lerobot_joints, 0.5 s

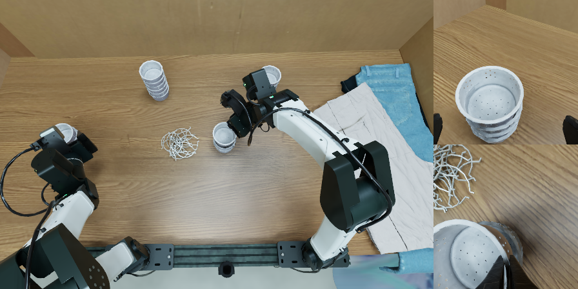R joints 23 112 81 -38 -22 -20, 386 -28 105, 15 47 -87, 73 -64 -22, 4. L joints 34 82 26 32 1 0, 324 467 137, 76 50 -41, 55 -84 0, 90. Camera 75 32 801, 33 -2 -94, -2 -100 1
{"right_j1.pos": 22.5, "right_j2.pos": 112.0, "right_j3.pos": 81.0, "right_j4.pos": -38.2, "right_j5.pos": -22.4, "right_j6.pos": -19.9, "right_grip.pos": 5, "left_j1.pos": 34.2, "left_j2.pos": 82.4, "left_j3.pos": 25.5, "left_j4.pos": 32.5, "left_j5.pos": 0.6, "left_j6.pos": 0.3, "left_grip.pos": 99}

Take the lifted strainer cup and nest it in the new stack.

{"right_j1.pos": 22.5, "right_j2.pos": 112.1, "right_j3.pos": 81.0, "right_j4.pos": -38.2, "right_j5.pos": -22.6, "right_j6.pos": -19.9, "right_grip.pos": 0, "left_j1.pos": 35.4, "left_j2.pos": 85.0, "left_j3.pos": 28.3, "left_j4.pos": 32.9, "left_j5.pos": -0.4, "left_j6.pos": 0.0, "left_grip.pos": 100}
